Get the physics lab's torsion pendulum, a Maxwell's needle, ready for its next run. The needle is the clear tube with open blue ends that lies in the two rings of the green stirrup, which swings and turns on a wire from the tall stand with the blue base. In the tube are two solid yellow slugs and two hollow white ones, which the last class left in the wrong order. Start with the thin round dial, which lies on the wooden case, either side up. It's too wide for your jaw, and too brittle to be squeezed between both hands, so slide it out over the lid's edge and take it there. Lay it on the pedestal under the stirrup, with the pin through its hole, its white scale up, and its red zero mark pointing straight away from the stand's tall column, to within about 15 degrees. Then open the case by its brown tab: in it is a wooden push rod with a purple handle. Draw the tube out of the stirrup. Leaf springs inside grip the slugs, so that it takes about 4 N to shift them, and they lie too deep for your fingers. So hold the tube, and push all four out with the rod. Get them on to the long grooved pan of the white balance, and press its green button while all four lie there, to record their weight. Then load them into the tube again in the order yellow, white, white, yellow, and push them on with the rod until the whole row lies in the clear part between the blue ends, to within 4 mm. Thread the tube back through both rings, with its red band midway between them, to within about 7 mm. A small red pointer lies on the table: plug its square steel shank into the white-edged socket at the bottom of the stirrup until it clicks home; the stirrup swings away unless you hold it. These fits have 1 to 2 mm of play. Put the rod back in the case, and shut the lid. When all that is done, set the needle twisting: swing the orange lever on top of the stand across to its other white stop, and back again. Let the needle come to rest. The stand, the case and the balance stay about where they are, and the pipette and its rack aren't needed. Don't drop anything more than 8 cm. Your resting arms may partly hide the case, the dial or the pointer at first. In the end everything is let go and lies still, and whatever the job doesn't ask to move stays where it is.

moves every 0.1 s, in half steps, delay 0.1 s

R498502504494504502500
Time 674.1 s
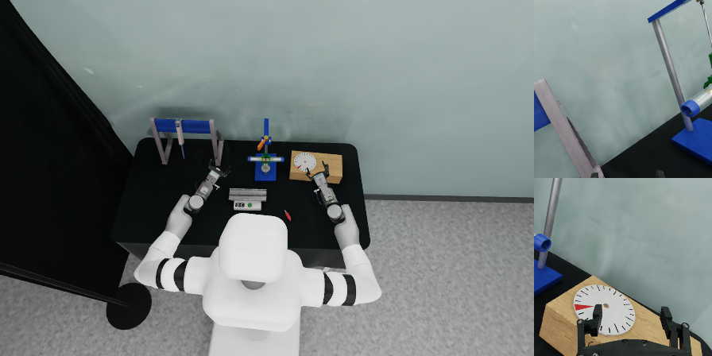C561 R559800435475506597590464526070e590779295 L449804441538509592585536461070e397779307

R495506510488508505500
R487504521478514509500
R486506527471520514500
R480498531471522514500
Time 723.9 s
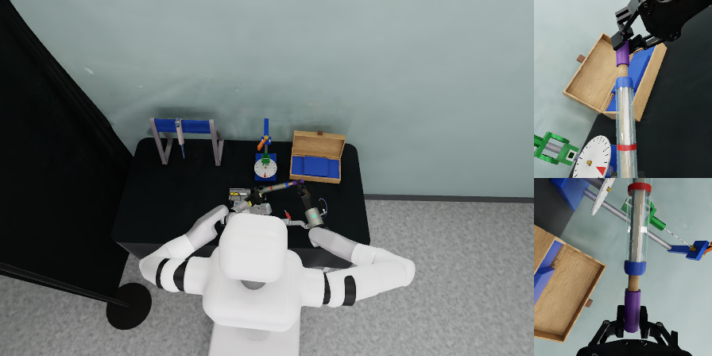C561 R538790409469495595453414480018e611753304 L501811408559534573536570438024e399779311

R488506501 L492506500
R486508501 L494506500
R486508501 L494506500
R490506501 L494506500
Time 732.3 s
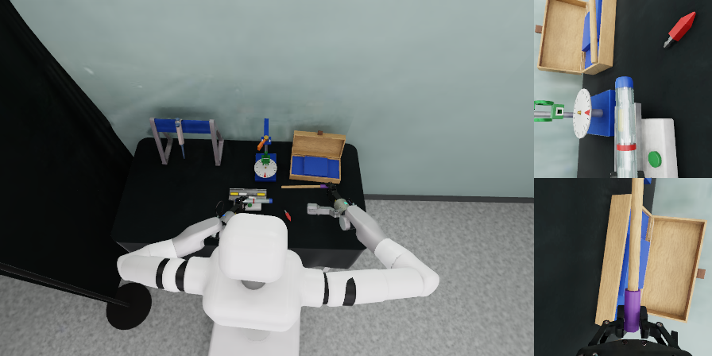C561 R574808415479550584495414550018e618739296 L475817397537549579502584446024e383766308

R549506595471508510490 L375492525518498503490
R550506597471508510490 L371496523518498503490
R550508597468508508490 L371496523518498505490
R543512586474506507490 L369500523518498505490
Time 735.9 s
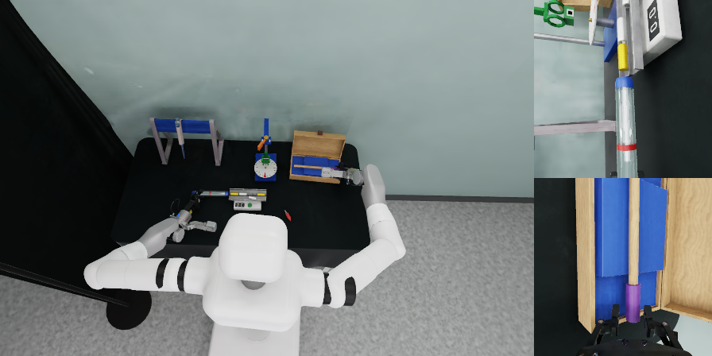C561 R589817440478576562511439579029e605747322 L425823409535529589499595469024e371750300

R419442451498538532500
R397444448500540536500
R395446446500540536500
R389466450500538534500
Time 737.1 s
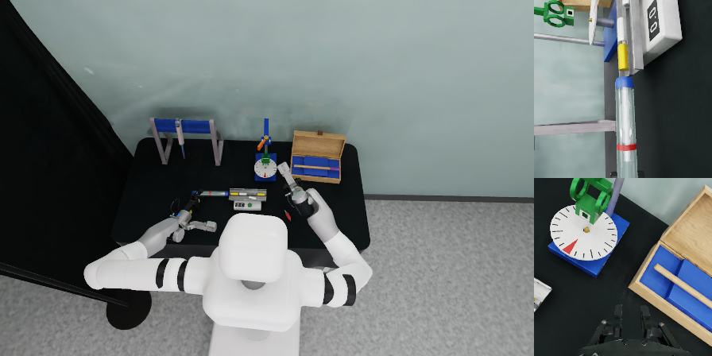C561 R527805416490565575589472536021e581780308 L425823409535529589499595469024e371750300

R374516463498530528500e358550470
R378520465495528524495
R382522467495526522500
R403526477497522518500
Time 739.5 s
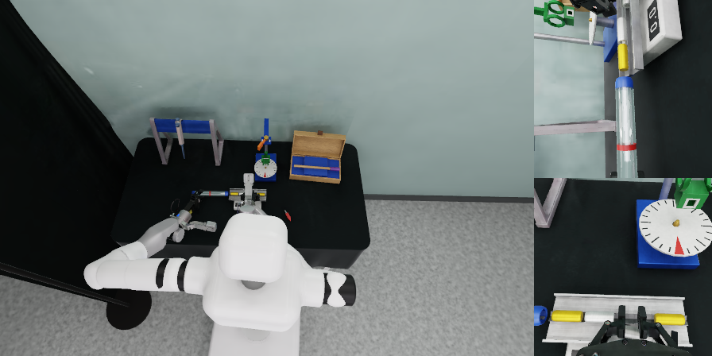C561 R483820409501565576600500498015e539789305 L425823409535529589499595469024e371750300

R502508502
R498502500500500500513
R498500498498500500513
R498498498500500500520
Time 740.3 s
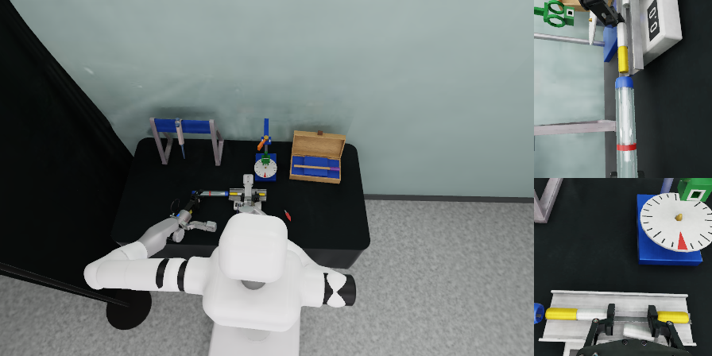C561 R483821409502565576600499498041e543788309 L425823409535529589499595469024e371750300

R500478492
R503482486
R509494481
R511500481
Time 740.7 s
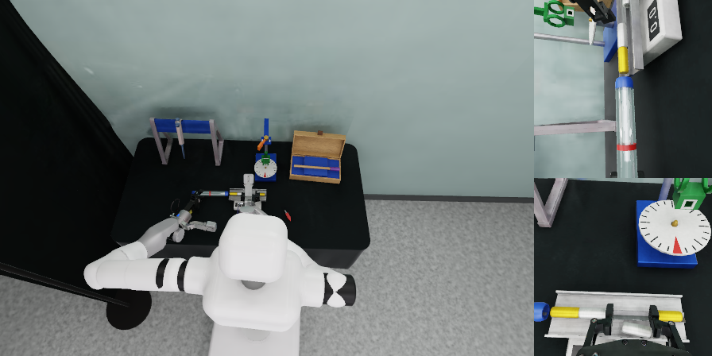C561 R484818407501564577600500499043e544788308 L425823409535529589499595469024e371750300

R507502488
R505504490
R505508488
R503508490
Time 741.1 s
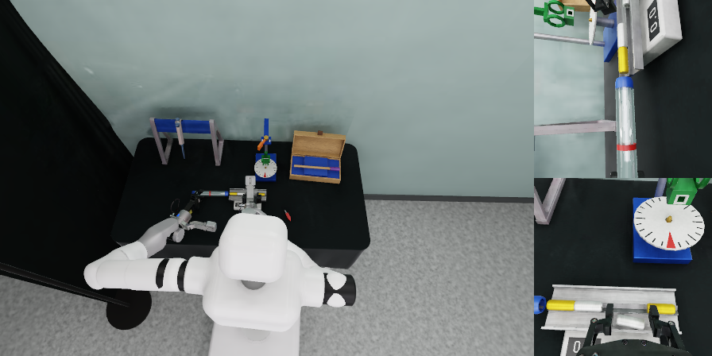C561 R486818405501564576600500499043e546789306 L425823409535529589499595469024e371750300

R500510494
R498514496
R498514496
R500510496
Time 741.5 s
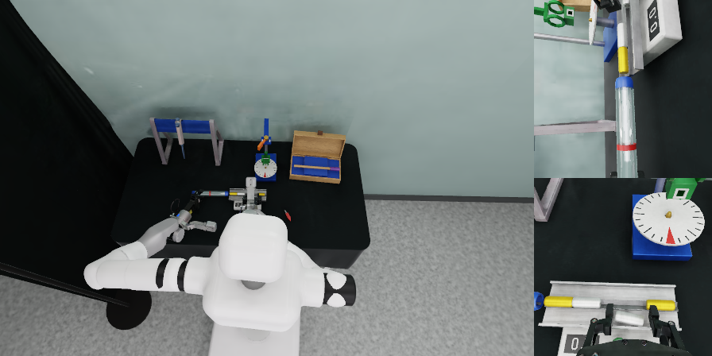C561 R486819404501564576600500499043e546789306 L425823409535529589499595469024e371750300

R500504498
R498504498
R498504498
R498504498
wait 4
R500504500
R498510500
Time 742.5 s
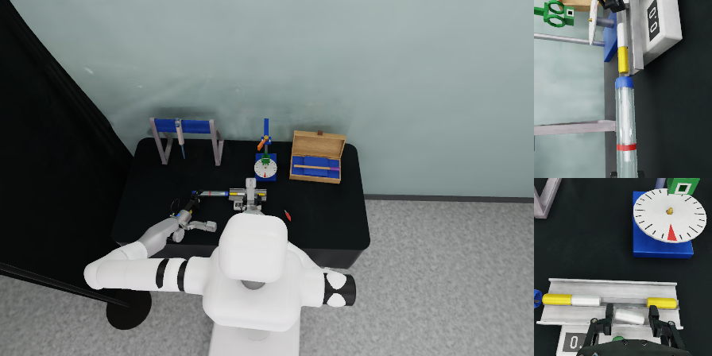C561 R486820404501565576600500499043e546789305 L425823409535529589499595469024e371750300

R498512500
R500512500
R500506500500500500496
hold
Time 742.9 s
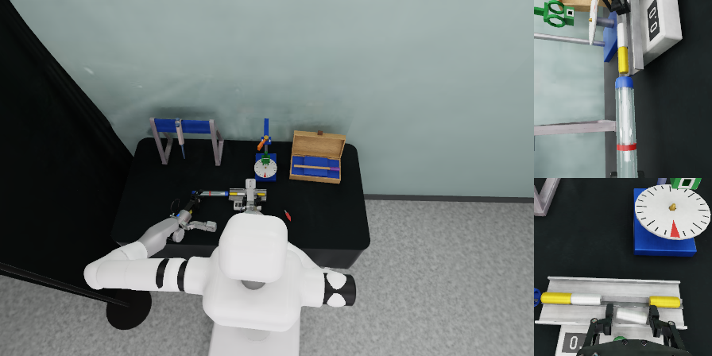C561 R485822404501565576600500499043e546789305 L425823409535529589499595469024e371750300

hold
hold
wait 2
R500500500500500500493
R500500500500500500493
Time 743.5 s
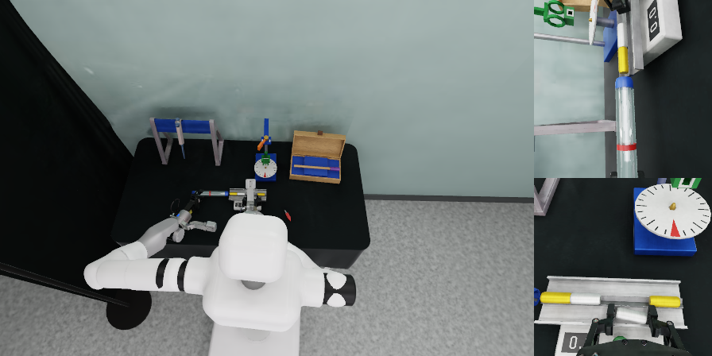C561 R485823404501565576600500499039e546790305 L425823409535529589499595469024e371750300

R500500500500500500495
hold
hold
R500500500500500500506
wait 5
R500492500
R498482500
R495478510
R489478519
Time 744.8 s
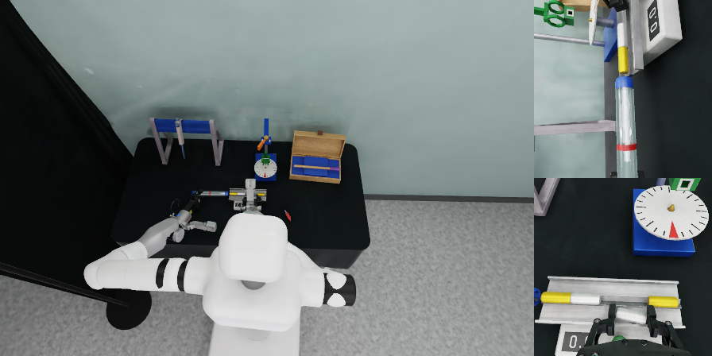C561 R485821404501565576600500499037e546789306 L425823409535529589499595469024e371750300

R493484522
R493492518
R495496516
R497494510
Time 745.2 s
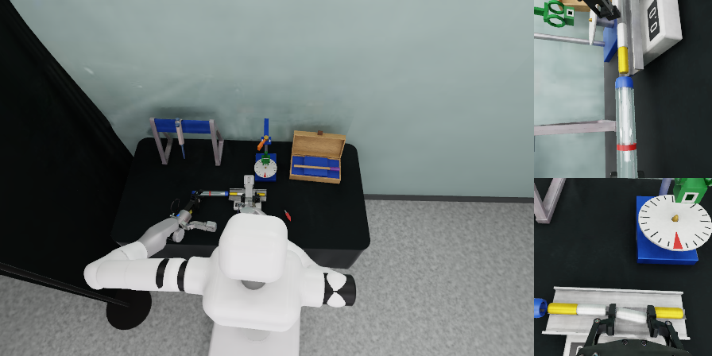C561 R484819407501565576600500499037e544788308 L425823409535529589499595469024e371750300

R498494506e503496514
R498496504e503496512
R502494506
R502496502
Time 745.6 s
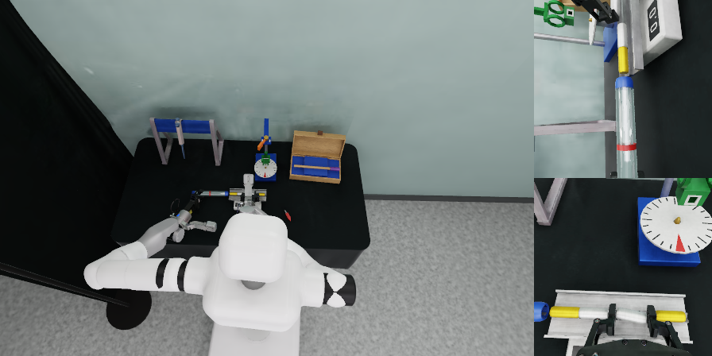C561 R483819408501565576600500499037e544788310 L425823409535529589499595469024e371750300

R500496502
R500496502
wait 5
R500504500
R500508500
R500514500
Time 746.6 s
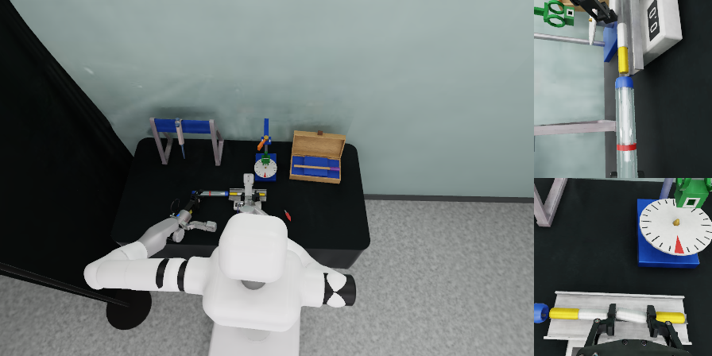C561 R483819408501565576600500499037e544788310 L425823409535529589499595469024e371750300

R500518500
R500514500500502498508
R502508498
R498502498500500500514
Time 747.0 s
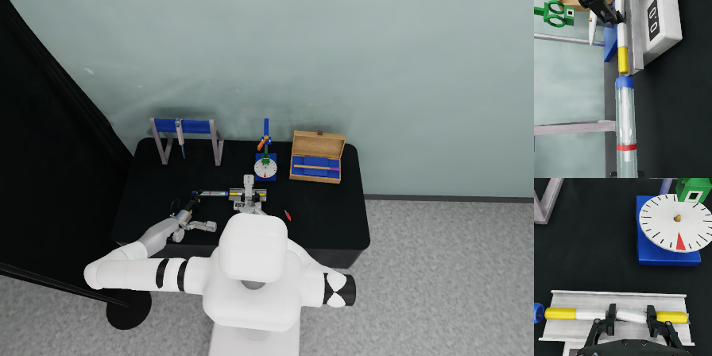C561 R484821408502565576600500498037e544788310 L425823409535529589499595469024e371750300

Re506498508
Re506498508
R502500502500500500493
R500502500500500500491
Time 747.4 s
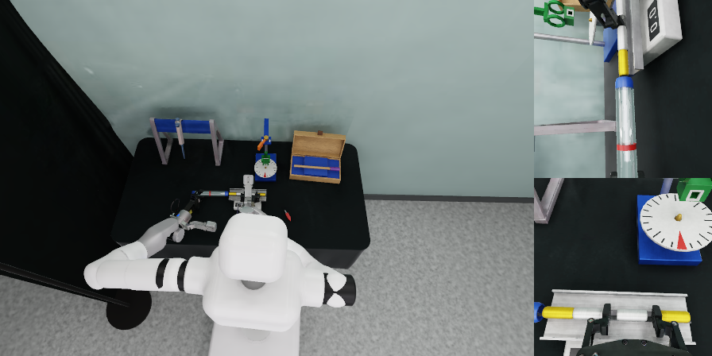C561 R483821408502565576600500498049e545788311 L425823409535529589499595469024e371750300

R500502500500500500494
hold
hold
hold
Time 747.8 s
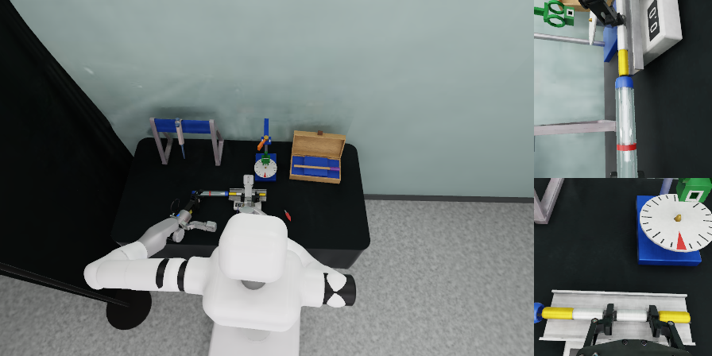C561 R483821408502565576600500498042e545788311 L425823409535529589499595469024e371750300

hold
R500494498
R500486496
R512468495500496498500
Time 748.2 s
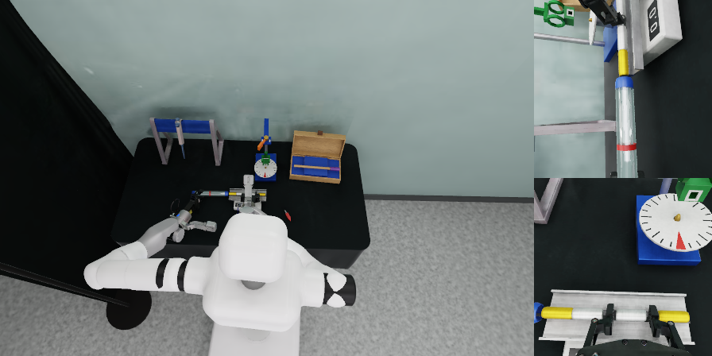C561 R484821408502565576600499498042e546787311 L425823409535529589499595469024e371750300

R526458495500492496500
R556452501502486494492
R578452504501478490492
R607458514501474482495
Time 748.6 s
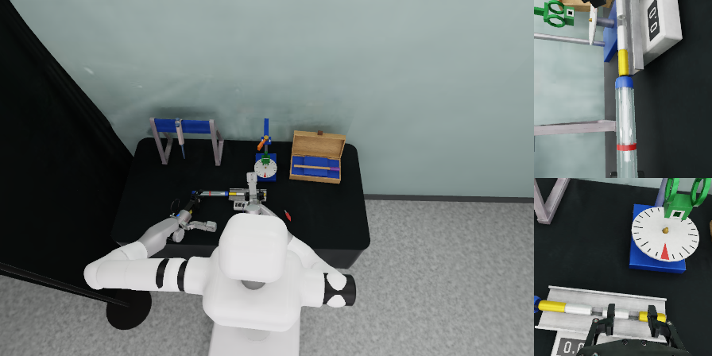C561 R491813407497565576600495507037e554787311 L425823409535529589499595469024e371750300

R620464525503470478500
R630468531505470476500
R636470530504470472500
R634470530502468472500
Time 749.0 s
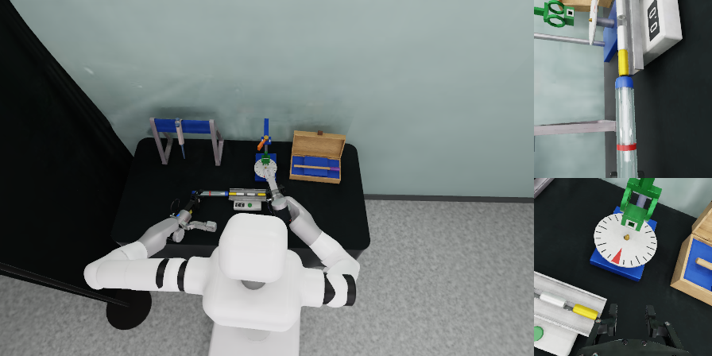C561 R514808411490566574594481530035e579779313 L425823409535529589499595469024e371750300

R636472532502468470500
R638472532504470470500
R636472530504470472500
R638476530502468470500
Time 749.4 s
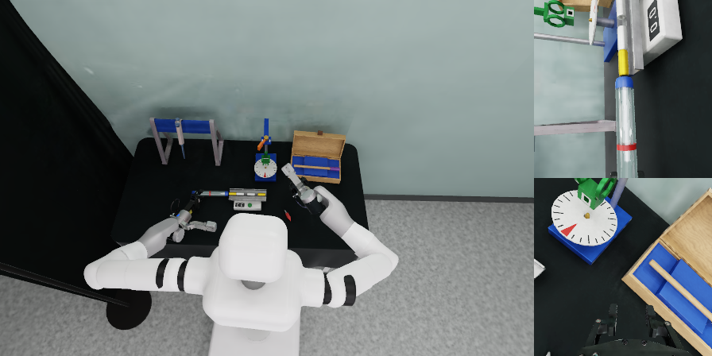C561 R539803416484567572578464551035e603758313 L425823409535529589499595469024e371750300

R638478530502468470500
R638488534502466466500
R638498538502462464500
R635504540500460462500
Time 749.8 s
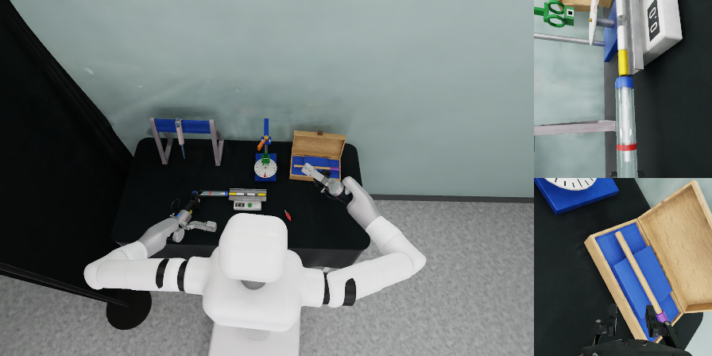C561 R565801422480570568551448569035e614740310 L425823409535529589499595469024e371750300

R637506540502460462500
R617512541502464466500
R600522540500468470500
R548540541499482484500
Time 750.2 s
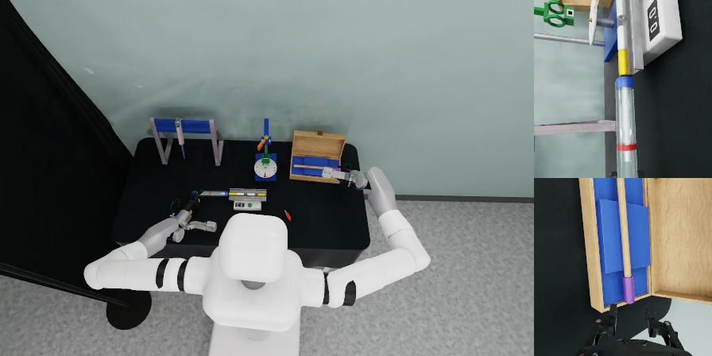C561 R589803430479575563513439578035e614736312 L425823409535529589499595469024e371750300

R514556539
R488556529
R491548517
R496526508
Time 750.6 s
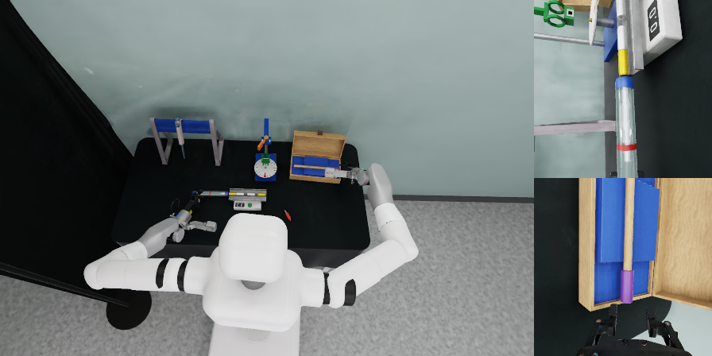C561 R592812438479576562507438578035e609739320 L425823409535529589499595469024e371750300

R498512502
hold
hold
hold
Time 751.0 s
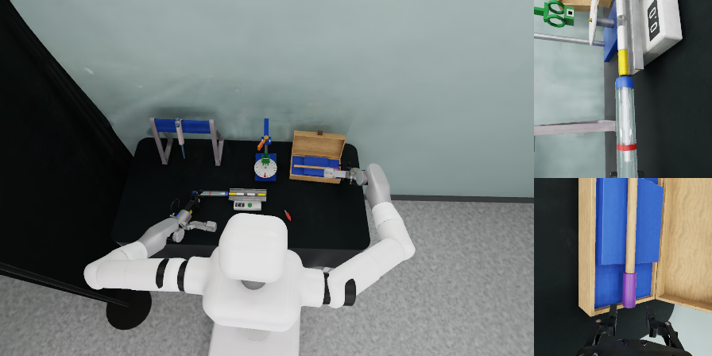C561 R592814438480576562507438579035e607740322 L425823409535529589499595469024e371750300

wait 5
R498506504
R496512508
R493524516500500500494
R491532523500500500494
R491532521500500500495
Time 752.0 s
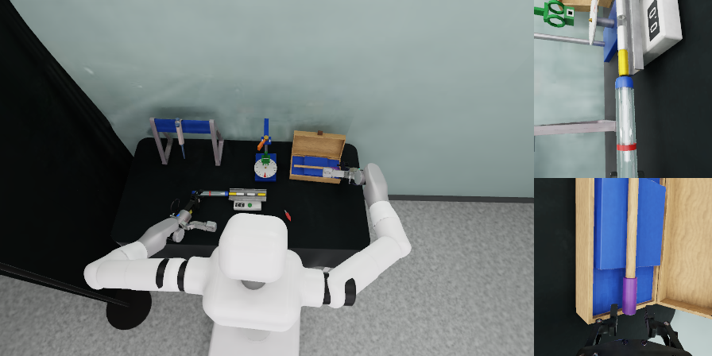C561 R591817441479576562507438578032e605742325 L425823409535529589499595469024e371750300

R493528518
R497518510500500500492
R498510504500500500492
R502502502500500500482
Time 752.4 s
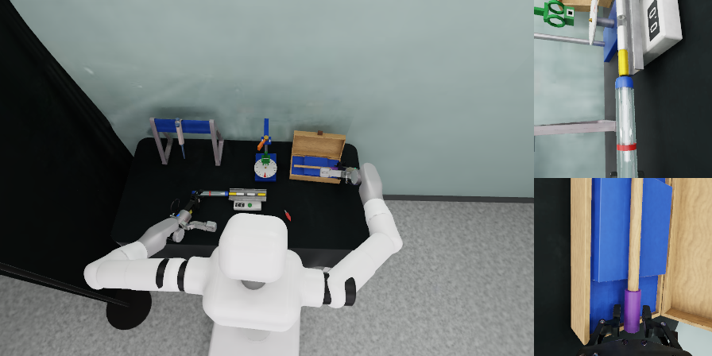C561 R590822444479576562507438578024e601744329 L425823409535529589499595469024e371750300

R500502500498500500486
R500500500498500500490
R500500500500500500491
R500500500500500500491
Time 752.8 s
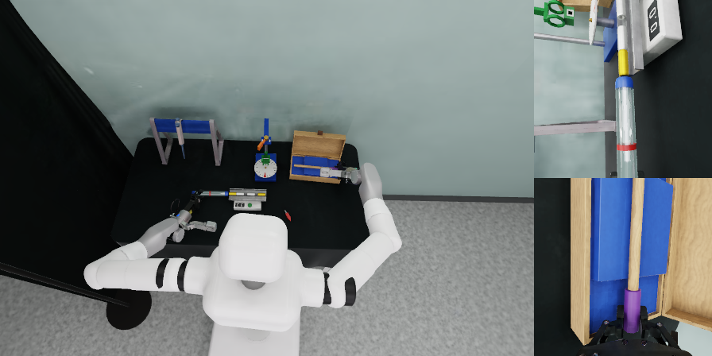C561 R590822444479576562507438578018e601744329 L425823409535529589499595469024e371750300

hold
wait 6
R500488498
R502476498
R502454500
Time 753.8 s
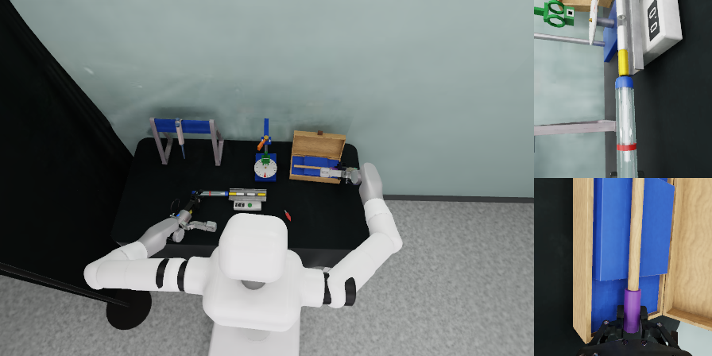C561 R590821443479577561507439579018e601744328 L425823409535529589499595469024e371750300

R502438500
R500444502
R500458504
R500478502
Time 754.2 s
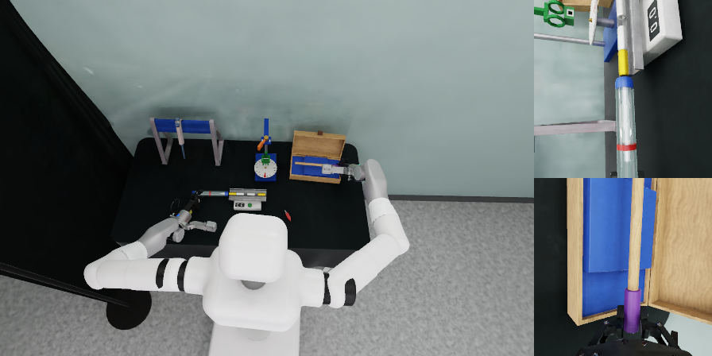C561 R590813442479577561507439579018e605740326 L425823409535529589499595469024e371750300

R500488504
R500494504
R498494504
R500494504
R500494504
R498494504
R500496502
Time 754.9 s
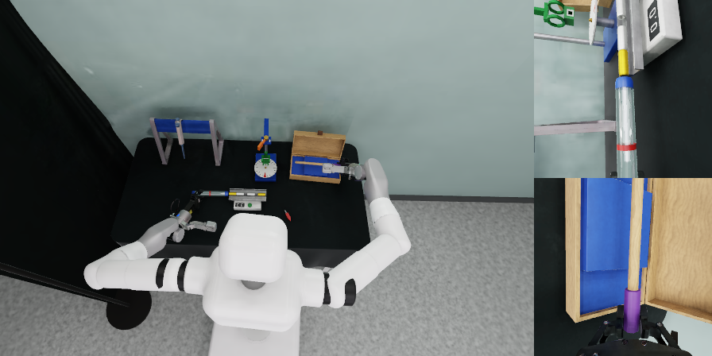C561 R590811443479576561507439579018e605740325 L425823409535529589499595469024e371750300

hold
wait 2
R497494480
R494490460
R478494429506498500490
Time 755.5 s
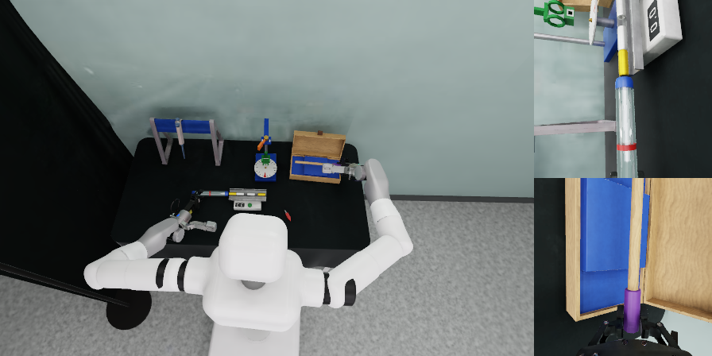C561 R590809441479576562507438578018e607739322 L425823409535529589499595469024e371750300

R459496406514496497490
R432512396524492497490
R414522403534490494490
R404538401534490494490
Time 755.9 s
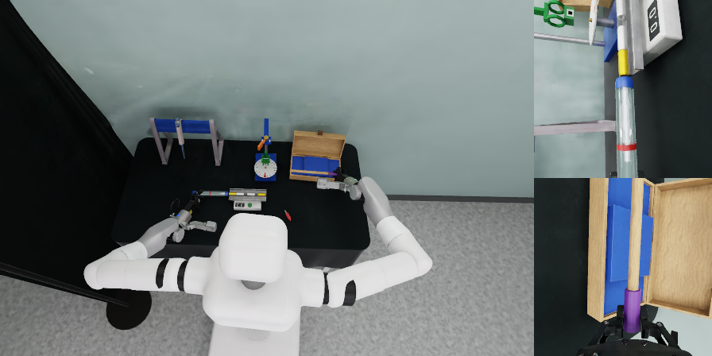C561 R581806426480564574504425566018e616737307 L425823409535529589499595469024e371750300

R402540403534488496490
R414548425522490497490
R425556448510496497490
R444548475
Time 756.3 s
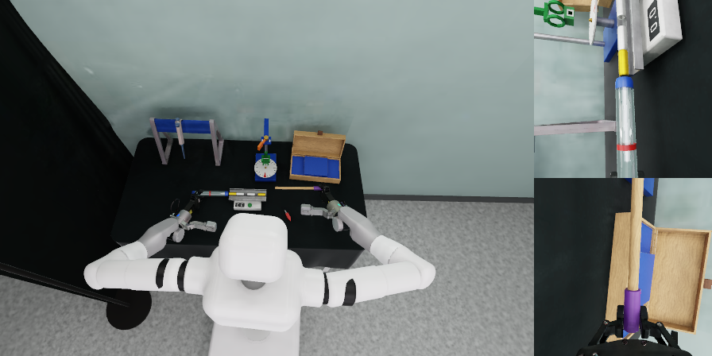C561 R564812411478547585498412548018e617739300 L425823409535529589499595469024e371750300

R457550486
R480536495
R490526495
R498514496
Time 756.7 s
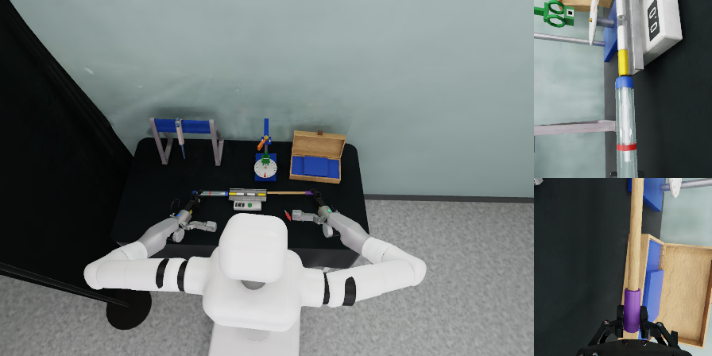C561 R556819409477546586498412547018e615745303 L425823409535529589499595469024e371750300

R500510496
R502508498
R502508498
R500506496
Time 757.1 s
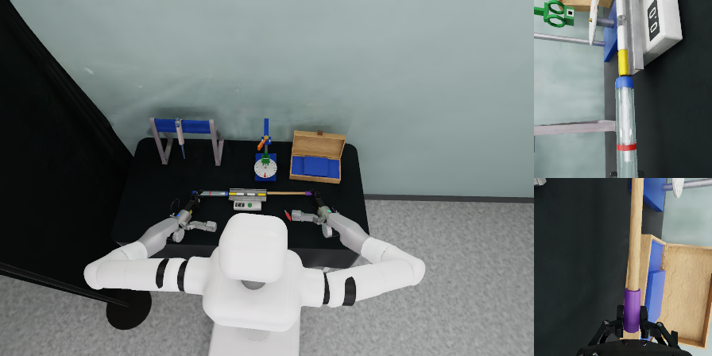C561 R556820409477546586498412547018e615745303 L425823409535529589499595469024e371750300

R498504496
hold
hold
hold
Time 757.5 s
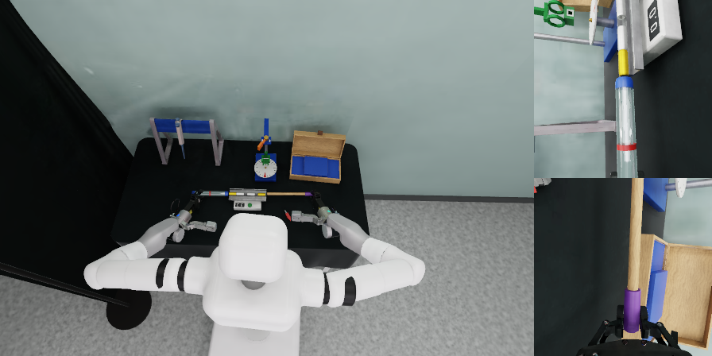C561 R556821409477546586497412547018e614746303 L425823409535529589499595469024e371750300

hold
R498502500
R498504500 L502500502
R494504498 L502502502500500498490
R490504499
R486504499 L502500502
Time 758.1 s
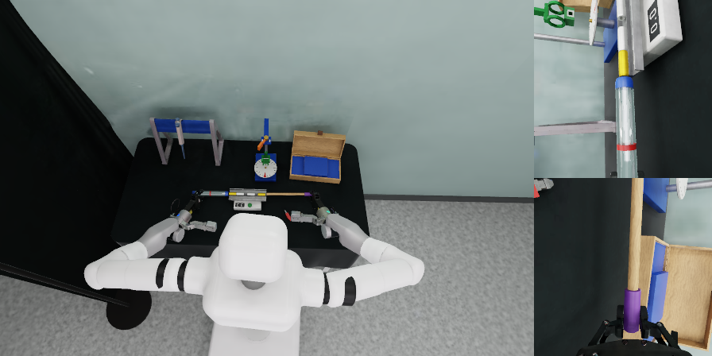C561 R555821409477546586497412547018e614746304 L425823409535529589499595469024e371750300

R486502499
R486500501
R486500501
R484500499
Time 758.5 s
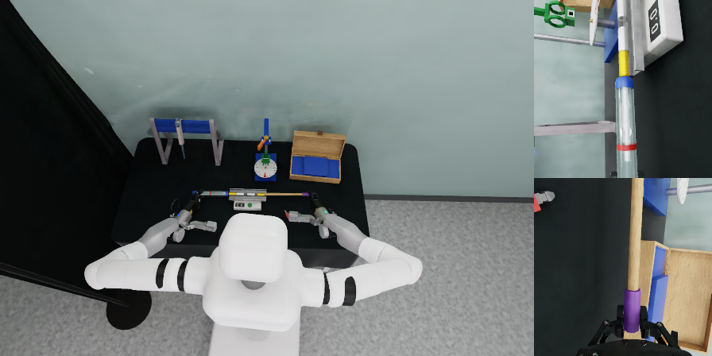C561 R553822409477546586497412547018e613747305 L425823410535529589499595469024e371751300

R484500499
R482500499
R482500501
R484500501
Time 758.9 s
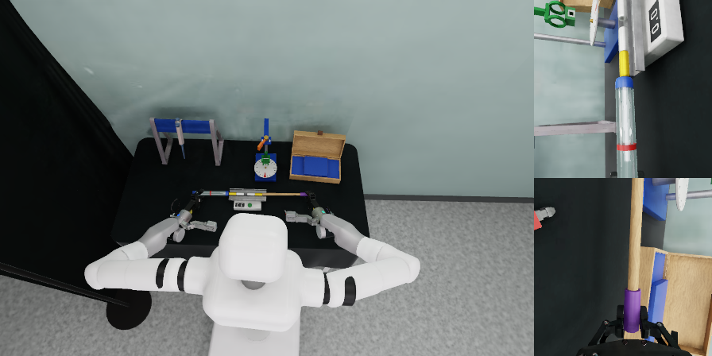C561 R550822409477546586497412547018e613748306 L425823410535529589500595469024e371751300

R486500501
R486498499
R484498499
R482498501
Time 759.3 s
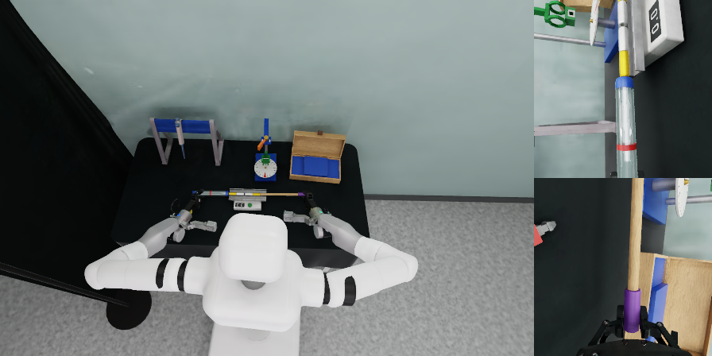C561 R547822409477546586497412547018e612750307 L425823410535529589500595469024e371751300

R482500501
R482498501
R486498501
R484498501
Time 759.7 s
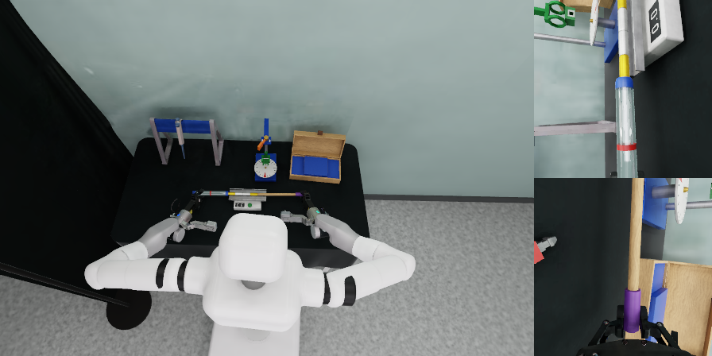C561 R545822409477546586497412547018e611751308 L425823410535529589499595469024e371751300

R484498501
R482498501
R482498501
R480496501
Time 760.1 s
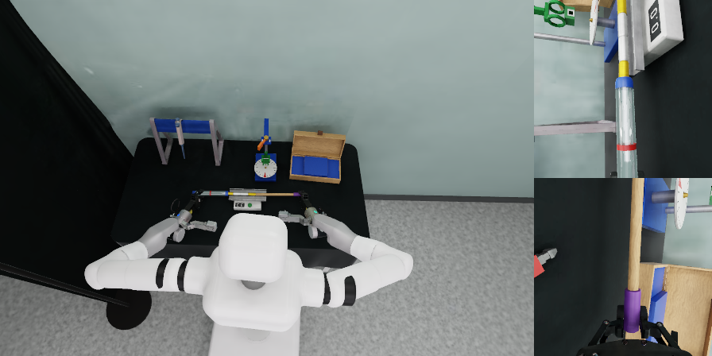C561 R542822409478547586497412547018e610752309 L425823410535529589499595469024e371751300

R480496501
R482496501
R482498501
R482498501
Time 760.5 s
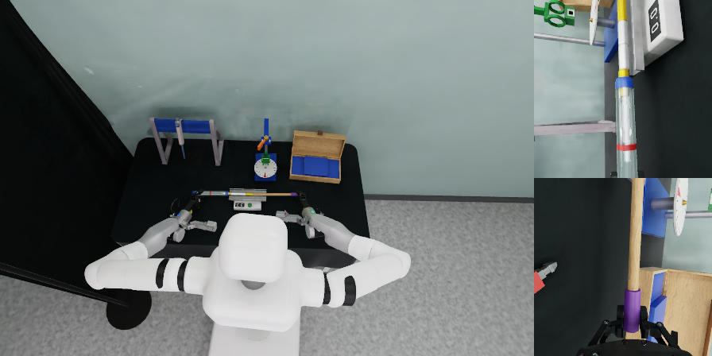C561 R539822409478547586497412547018e609753310 L425823410535529589499595469024e371751300

R482496501
R482496501
R480496501
R480498501500498502490
